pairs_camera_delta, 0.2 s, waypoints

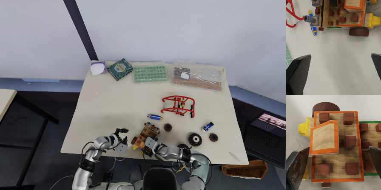R 18 306 935, -63 -5 78, 53 -75 38, 80. L -102 239 847, 55 7 83, -38 91 18, 80. Camera 1021, 0 -48 -88

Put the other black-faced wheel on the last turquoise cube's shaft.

R: position x=+42 y=-7 z=-33 rotation rx=-0.1 ry=-1.9 rz=+0.0 grip=+1 | L: position x=+46 y=+24 z=+24 rotation rx=-14.4 ry=-9.8 rz=+4.2 grip=+1
